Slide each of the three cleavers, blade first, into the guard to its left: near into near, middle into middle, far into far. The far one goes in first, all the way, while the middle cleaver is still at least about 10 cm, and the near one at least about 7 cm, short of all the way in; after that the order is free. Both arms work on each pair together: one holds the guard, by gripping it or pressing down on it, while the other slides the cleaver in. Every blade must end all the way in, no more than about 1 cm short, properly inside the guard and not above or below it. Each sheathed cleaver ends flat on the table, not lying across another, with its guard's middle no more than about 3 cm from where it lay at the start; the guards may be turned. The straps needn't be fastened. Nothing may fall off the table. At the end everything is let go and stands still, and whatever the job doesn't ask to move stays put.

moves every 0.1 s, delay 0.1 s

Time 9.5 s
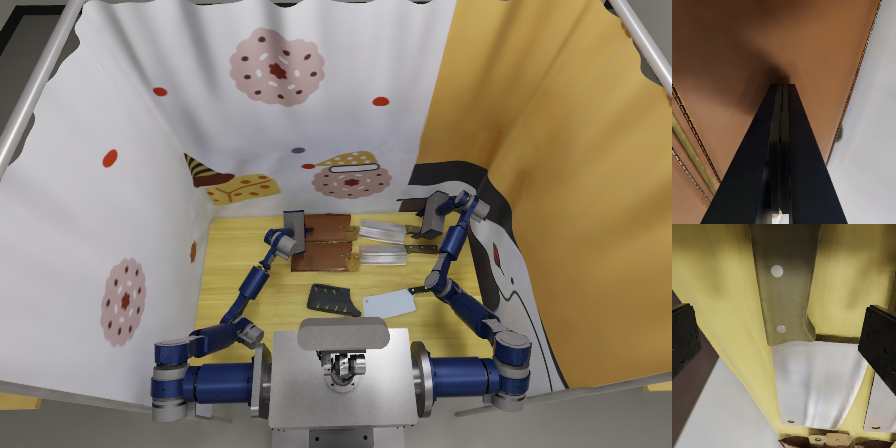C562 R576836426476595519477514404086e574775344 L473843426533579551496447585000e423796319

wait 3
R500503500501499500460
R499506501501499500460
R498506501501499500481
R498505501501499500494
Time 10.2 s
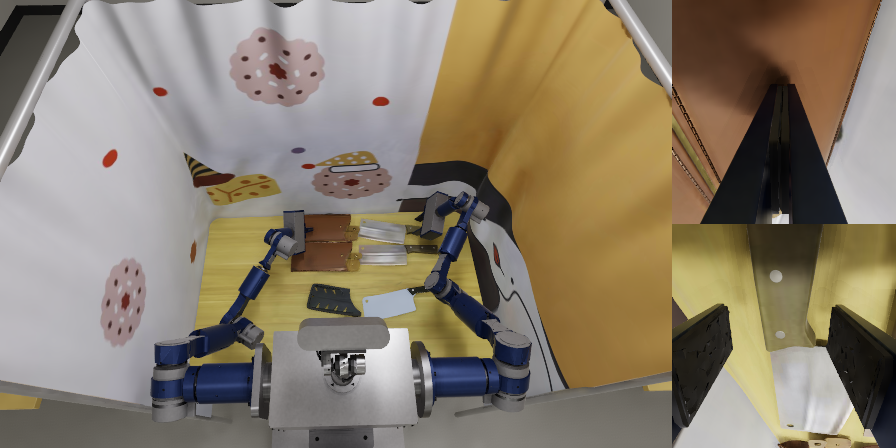C562 R576838426476595520477514404049e574775343 L473843426533579551496447585000e423796319

R499504500
R500503500
R500504500
R500505500
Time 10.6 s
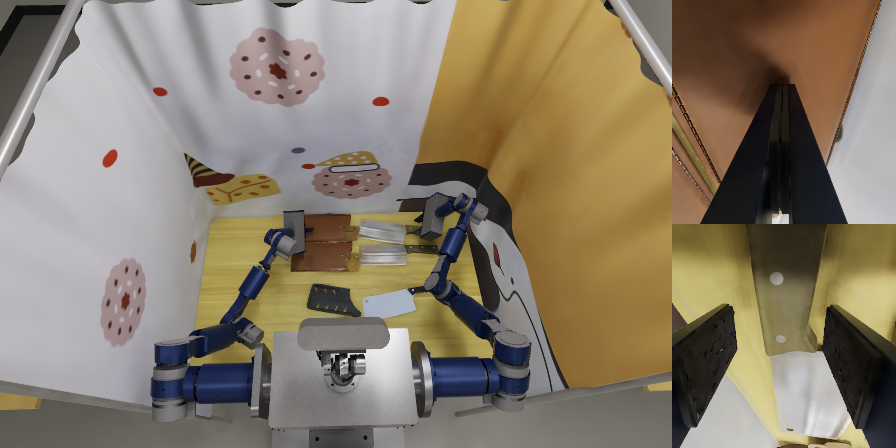C562 R576839426476595520478515404046e574776343 L473843426533579551496447585000e423796319

R500505500
R500505500
R500505500
R500504500
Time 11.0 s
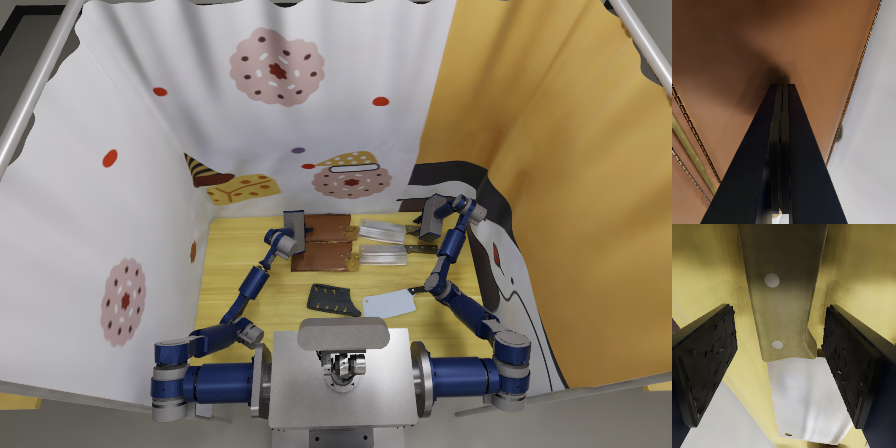C562 R575841426476595520478515404046e574777343 L473843426533579551496447585000e423796319

R500504500
R500505500
R500505500
R500502500
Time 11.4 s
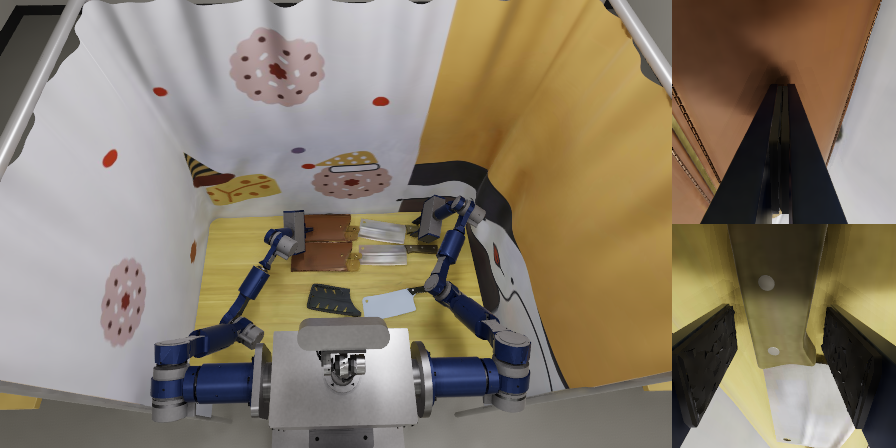C562 R575843426475595520478515404046e574777342 L473843426533579551496447585000e423796319

hold
hold
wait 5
R500500500500500500460 L499502499
R500500500500500500460 L499503499
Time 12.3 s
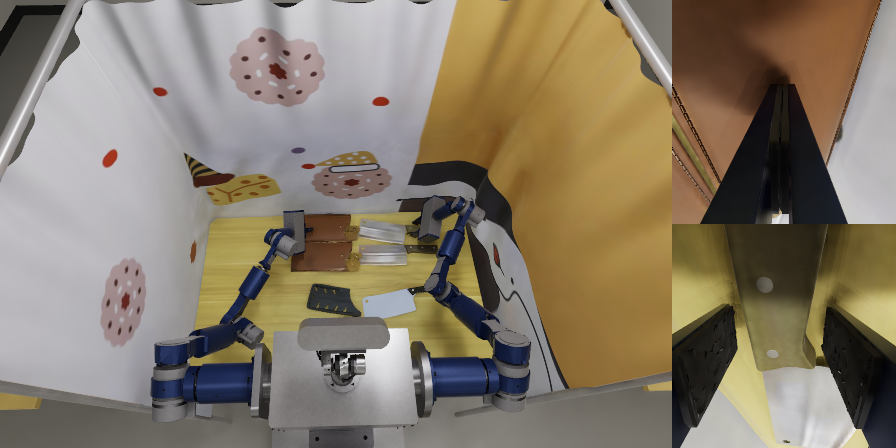C562 R575843426475595520478515404039e574777342 L473843426533579552496447585000e423796319

R500500500500500500467 L500502499
R500500500500500500467 L500502499
R500500500500500500467 L500502499
L500502499
L499502499
hold
L500502499
hold
R503499500 L499502499
R505498499 L499502499
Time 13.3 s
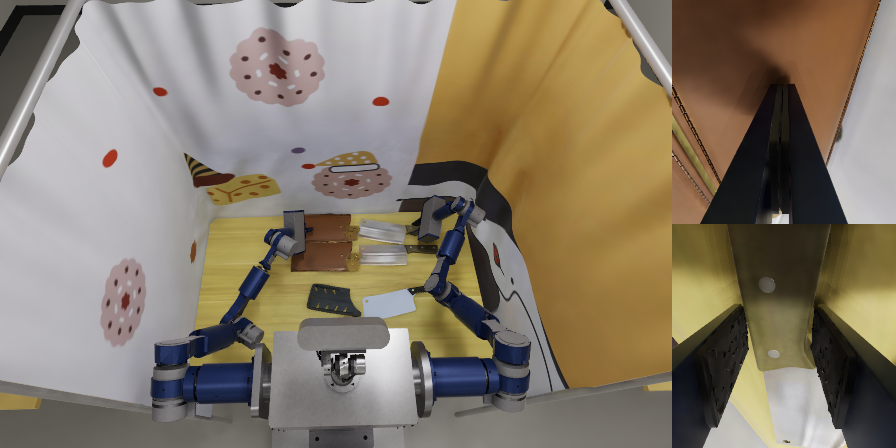C562 R575843426475595520478515404033e574777342 L473843426533579552496447584000e423796319

R505498499 L500502499
R504499499 L500502499
R502490500 L499502499
R500480500 L500502499
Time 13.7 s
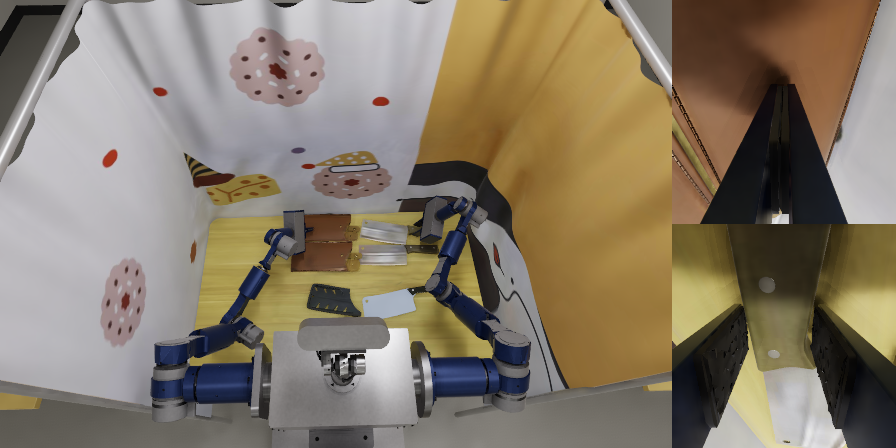C562 R577843425475595520479515403033e574777342 L473843426533579552496447584000e423796320

R500485501 L500502499
R500496500 L499502499
L499502499
L500502499
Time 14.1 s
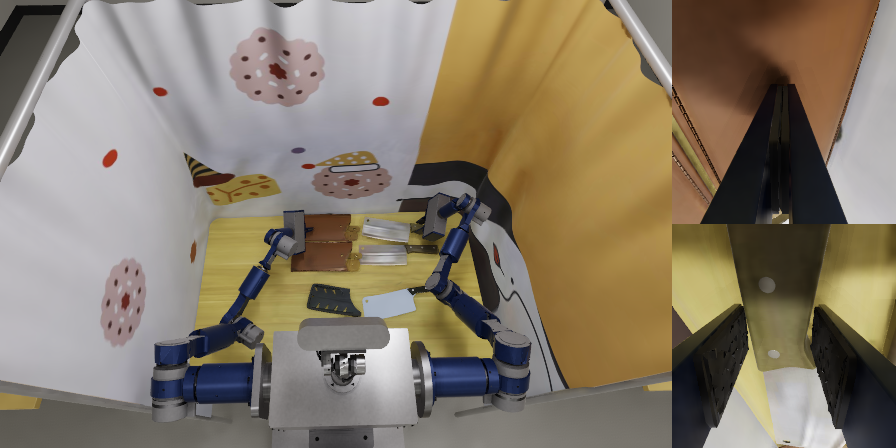C562 R578839425476595520478515404033e574776343 L473843426533579552496447584000e423796320

L500502499
L499502499
L500502498
L500502499
R491502500500501501490e492499498 L499502499
R475505498500503501490e475498494 L499502499
R471506497500503500490e471498492 L500502499
R484503498e484499495 L500502499
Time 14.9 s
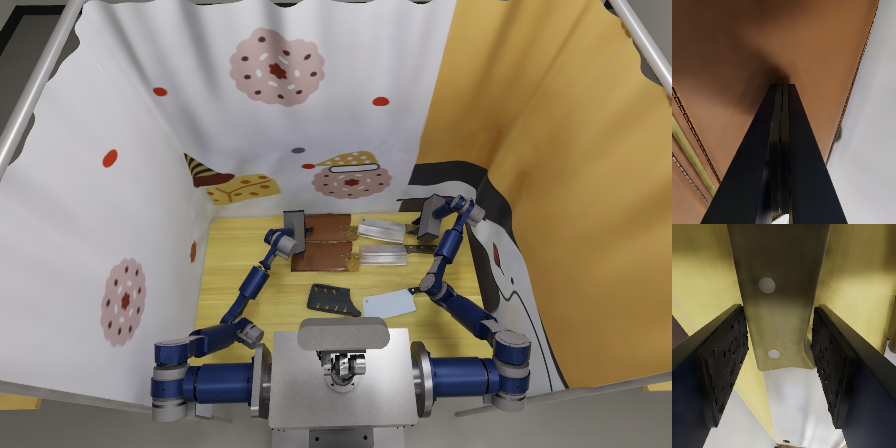C562 R572840425476595520476515404033e569776342 L473843426533579552496447584000e423796320

R496501499 L499502498
L499502498
L499502499
L499502499
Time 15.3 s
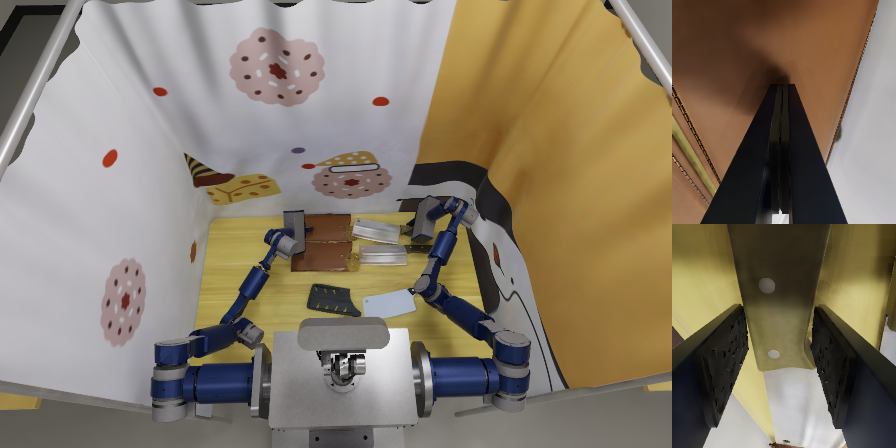C562 R568840424476595520475514404033e566775341 L473843426533579552496446584000e423796319

L500502499
L500502499
L499502499
L499502498
R495501501500501500490 L500502498
R489503502 L500502499
R491503501 L499502499
R490502501 L499502499
R488501501501501501490 L500502498
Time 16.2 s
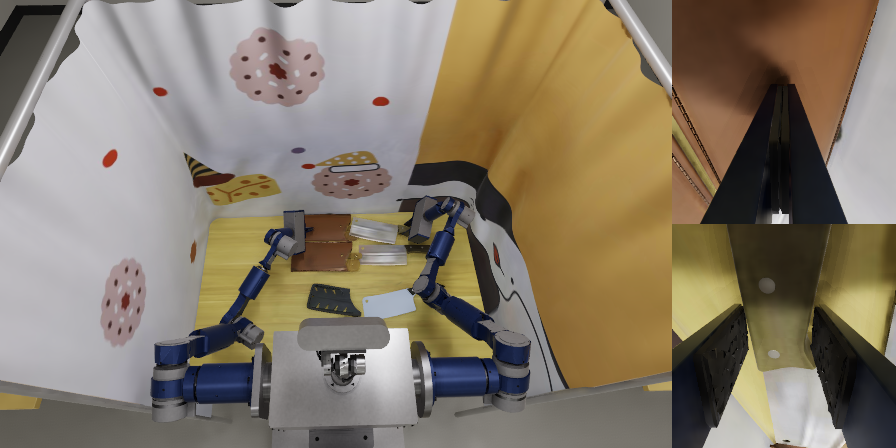C562 R566841425476595521474515405033e564775340 L473843426533579552496446584000e423796320

R485501500 L499502499
R485501500 L499502499
R486501501 L500502498
R485501501 L499502499
